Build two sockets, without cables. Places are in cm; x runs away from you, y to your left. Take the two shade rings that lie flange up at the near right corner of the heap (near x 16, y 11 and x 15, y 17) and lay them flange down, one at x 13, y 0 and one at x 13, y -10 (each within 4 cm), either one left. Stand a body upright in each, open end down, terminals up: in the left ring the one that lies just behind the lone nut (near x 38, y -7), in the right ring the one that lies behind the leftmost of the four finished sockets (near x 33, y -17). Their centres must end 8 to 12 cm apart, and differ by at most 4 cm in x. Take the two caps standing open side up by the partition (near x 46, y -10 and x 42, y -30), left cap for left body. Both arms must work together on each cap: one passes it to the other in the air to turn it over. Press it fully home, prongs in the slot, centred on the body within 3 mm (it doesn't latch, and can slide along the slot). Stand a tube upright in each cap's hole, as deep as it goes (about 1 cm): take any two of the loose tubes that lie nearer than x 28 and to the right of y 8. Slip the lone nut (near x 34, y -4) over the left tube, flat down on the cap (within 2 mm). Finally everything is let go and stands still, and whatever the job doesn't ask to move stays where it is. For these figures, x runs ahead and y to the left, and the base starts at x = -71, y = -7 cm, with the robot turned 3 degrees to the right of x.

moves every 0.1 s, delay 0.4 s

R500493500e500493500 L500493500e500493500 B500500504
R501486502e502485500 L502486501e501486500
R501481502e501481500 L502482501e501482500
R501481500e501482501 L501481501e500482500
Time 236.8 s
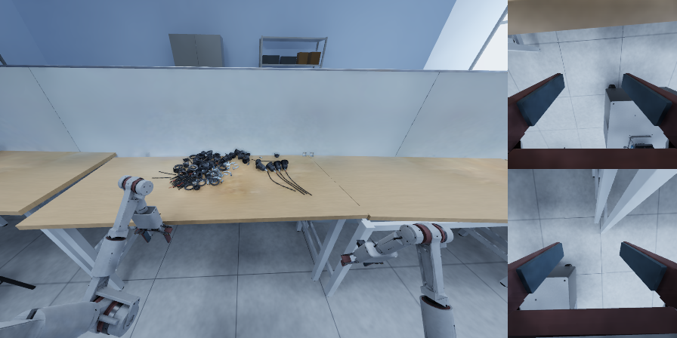C532 R600668338500596527600499501078e616654262 L401662357501600503600499498079e393642294 E500532

R501482501e501482500 L501481501e500482501
R501482501e501482500 L501482501e500482500
R501481501e501481500 L502482500e500482500
R501481501e501481501 L502482500e501482500
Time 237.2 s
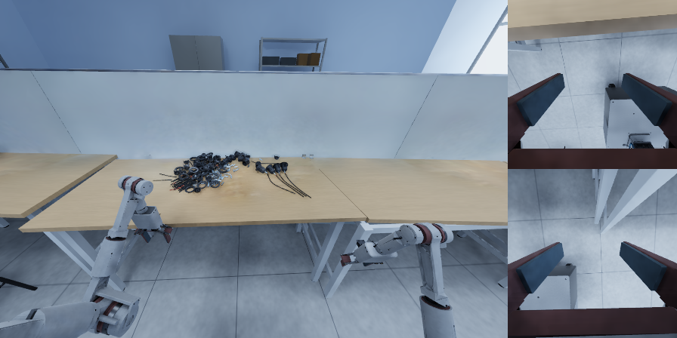C532 R598665336500596527600499501078e614653259 L399659355501600502600499498079e392640292 E500532

R501482501e501482500 L501482501e501482500
R501482501e501482500 L501482501e500482500
R501481501e501481500 L501481500e500482500
R501482501e501481500 L500481500e500482500
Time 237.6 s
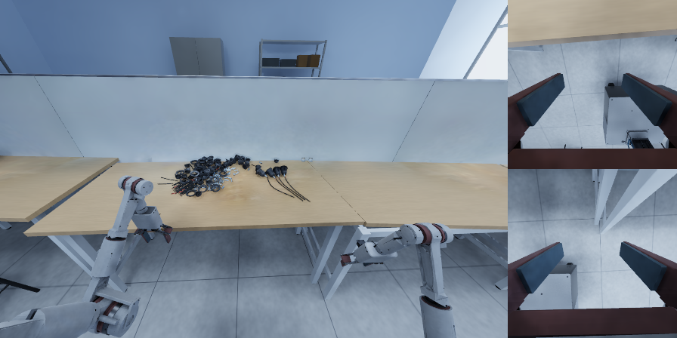C533 R597666336500596527600499501078e613653259 L398660353501600502600499499079e391641290 E500532

R501482501e501482500 L501482501e501482500
R501482501e501482501 L501482501e501482500
R501481501e501482501 L501482500e500482500
R500481500e500482500 L501482500e500482500
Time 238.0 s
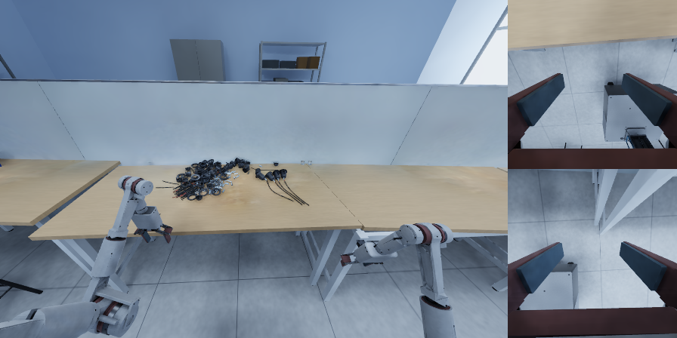C532 R597667335501596527600499500078e613654258 L398661355501600502600499498079e390642292 E500532

R500482500e500482500 L501481501e500481500
R501482501e501482500 L501481501e500481500
R501482501e501481500 L500482500e500482500
R500482500e501482500 L500482500e501482500
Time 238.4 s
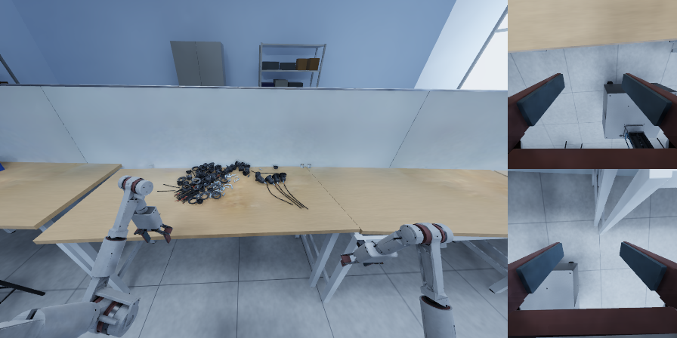C532 R604667341500596527600499501078e621654264 L405661358501600502600499499079e398641295 E500532

R500481500e501482500 L501482500e501482500
R501481501e500481500 L501481501e500481500
R501482501e500481500 L501481501e500481500
R500482500e501482500 L501482500e500482500
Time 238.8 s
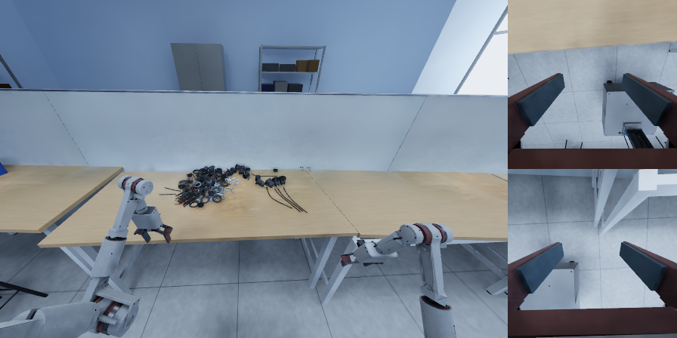C531 R599664337501596527600499499078e614651260 L401658358501600502600499497079e392639296 E500532

R500482501e501482501 L501482500e500482500
R501482501e501482501 L501482501e500482500
R501481500e500482500 L501482501e501482500
R501481500e500482500 L501481500e501482500
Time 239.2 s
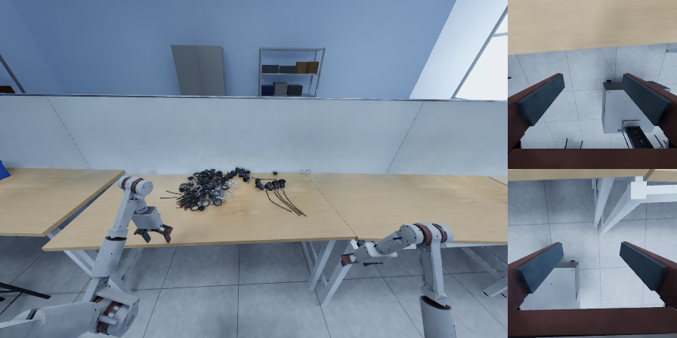C532 R598666340501596527600499500078e614653263 L399660359501600502600499498079e391641296 E500532

R500482501e501481500 L501481500e500482500
R500482501e501482500 L501482501e500482500
R501489500e501489500 L500489501e500489500
R501496500e501496500 L501496500e500496500
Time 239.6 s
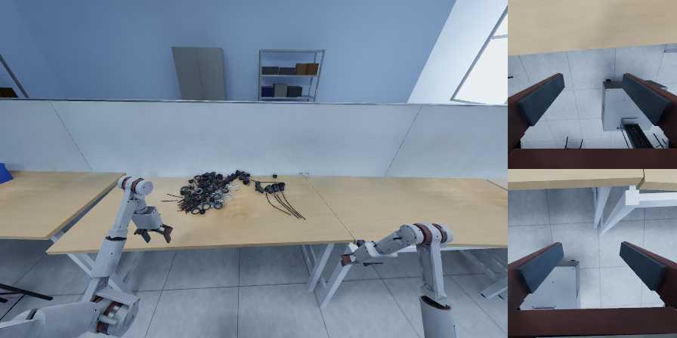C532 R601666338500596527600499501078e618653261 L402660355501600502600499499079e395641292 E500532

R500499501e500499500 Le500499500
Re500499501 Le501499500
Re501499500 Le501499501
hold
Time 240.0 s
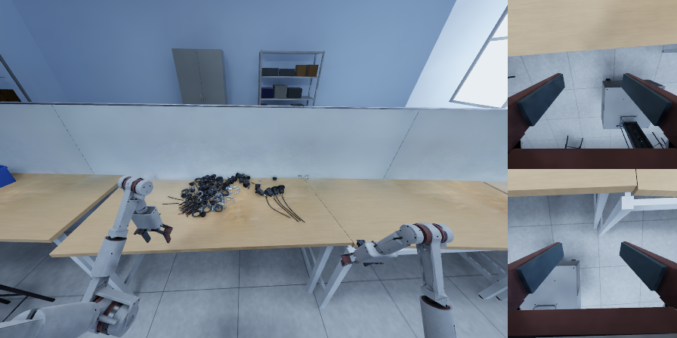C532 R603663338500596527600499501078e619651261 L404658356501600502600499499079e396638293 E500532

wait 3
B505500501
B510501501
B515501501
B518502501
B519502501
B519502501
B519503501
B519503501
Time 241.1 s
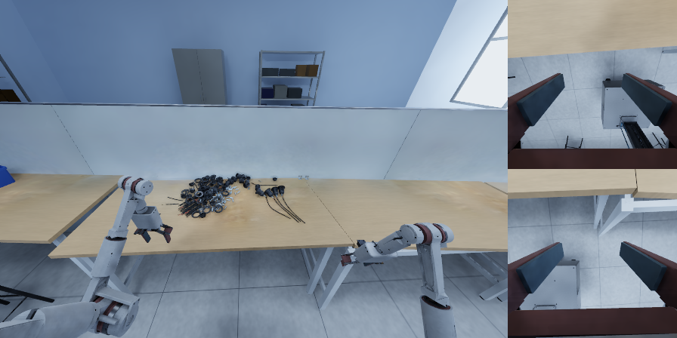C532 R603663338500596527600499501078e619651262 L404658356501600502600499499079e396638293 E500532

B519503501
B519503501
B519503501
B519503501
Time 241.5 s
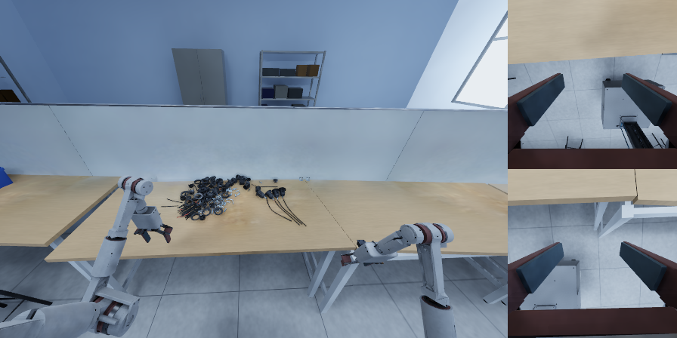C532 R598666334501596527600499500078e614653257 L399660353501600502600499498079e391641291 E500532

B519503501
B519502501
B519502502
B519502502
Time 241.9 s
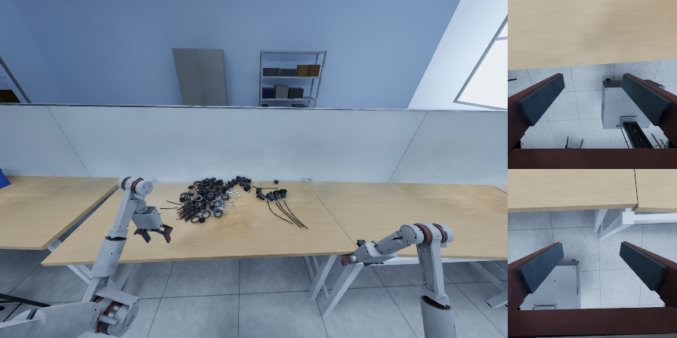C532 R599666340501596527600499500078e615653263 L400660360501600502600499498079e392640298 E500532

B519503501
B519503501
B519503501
B519503501
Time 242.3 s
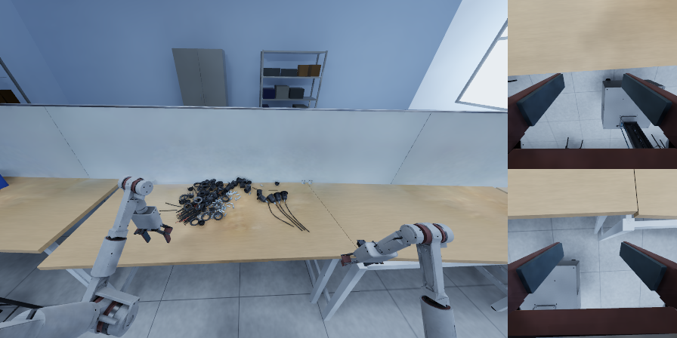C532 R599668336501596527600499500078e614655259 L400662357501600502600499498079e392643294 E500532

B519503501
B519503501
B519503501
B519503502
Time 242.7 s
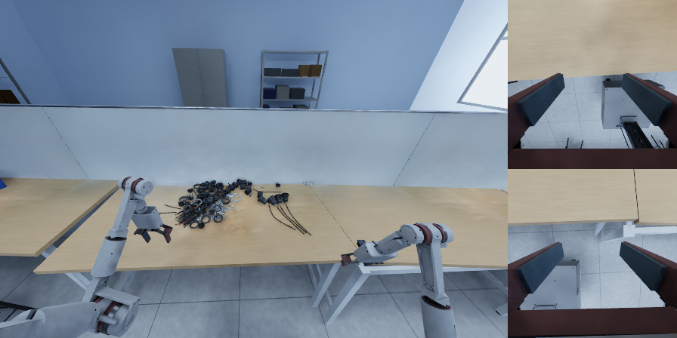C532 R600665337500596527600499501078e616653261 L401660355501600502600499499079e393640292 E500532

B519503502
B519503501
B519502501
B519502501
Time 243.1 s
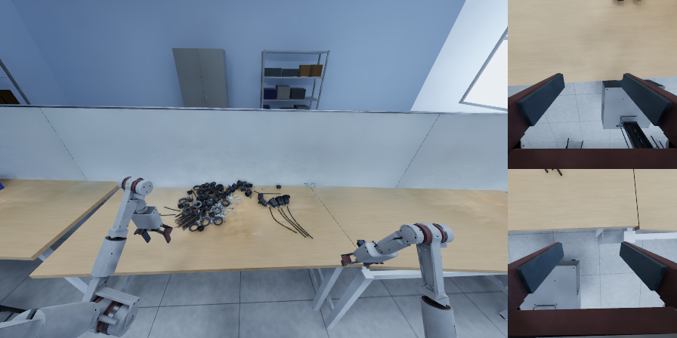C532 R597669335501596527600499500078e613656258 L398663355501600502600499498079e390644292 E500532

B519502501
B519503501
B519503502
B519503501
